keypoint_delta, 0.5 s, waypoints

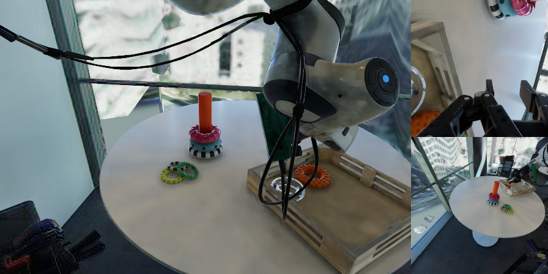R 171 329 621, -20 63 75, -15 -77 62, 38. Camera 458, 0 48 88, 100 0 0

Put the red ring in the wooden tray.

R403494574467510472440507472
